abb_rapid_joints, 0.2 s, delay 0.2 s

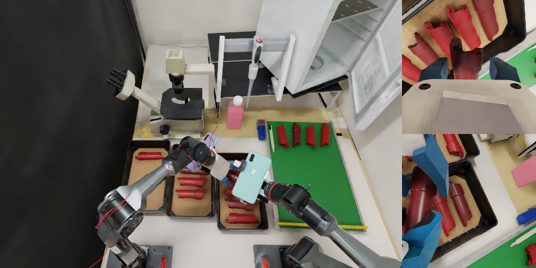R joints 40 54 -43 -8 45 114, 239 -124 146, 55 33 -77, 81 -46 38, 32. L joints -40 99 -84 -16 56 43, 270 -79 140, 17 -46 -87, 82 -43 38, 51. Camera -117 25 1007, 56 2 -83, 1 -100 -2
T_ROB_R: MoveAbsJ [40.3,53.5,-43.2,-7.6,44.7,113.7], vmax, fine, tool0;
T_ROB_R: g_MoveTo 32.3;
T_ROB_L: MoveAbsJ [-39.8,98.7,-83.6,-15.8,56.4,42.9], vmax, fine, tool0;
T_ROB_L: g_MoveTo 51.1;

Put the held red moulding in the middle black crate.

T_ROB_R: MoveAbsJ [40.5,53.5,-43.1,-7.9,44.7,113.7], vmax, fine, tool0;
T_ROB_R: g_MoveTo 26.2;
T_ROB_L: MoveAbsJ [-39.9,98.6,-83.3,-14.8,56.0,42.7], vmax, fine, tool0;
T_ROB_L: g_MoveTo 33.6;
